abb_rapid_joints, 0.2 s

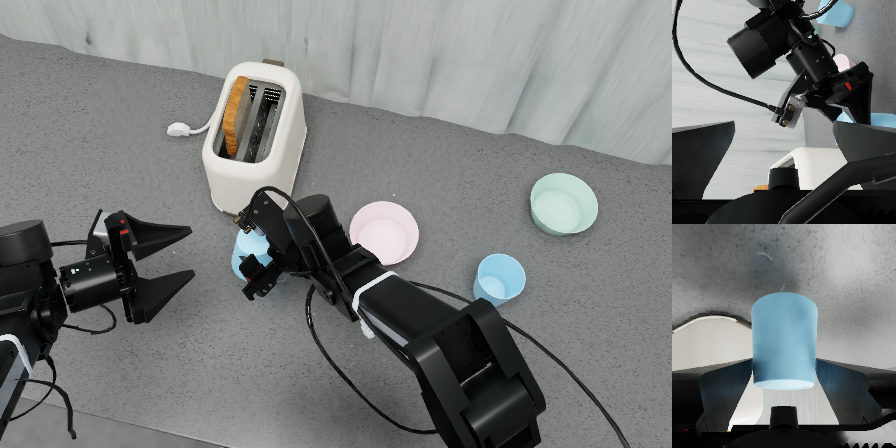R joints 37 128 81 4 -17 -9, 414 126 110, 35 65 -67, -81 57 12, 61. L joints 20 85 42 -6 73 -55, 335 197 257, 50 -83 -24, -34 7 -94, 81. Camera 64 -4 991, 41 2 -91, 9 -100 2
T_ROB_R: MoveAbsJ [37.1,128.1,80.9,3.9,-16.8,-8.5], vmax, fine, tool0;
T_ROB_R: g_MoveTo 60.7;
T_ROB_L: MoveAbsJ [20.0,85.4,42.0,-5.7,73.1,-55.3], vmax, fine, tool0;
T_ROB_L: g_MoveTo 81.1;

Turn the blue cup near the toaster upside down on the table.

T_ROB_R: MoveAbsJ [37.7,130.4,82.0,4.0,-14.8,-11.7], vmax, fine, tool0;
T_ROB_R: g_MoveTo 19.8;
T_ROB_L: MoveAbsJ [20.2,85.5,42.3,-5.9,73.7,-55.0], vmax, fine, tool0;
T_ROB_L: g_MoveTo 82.4;
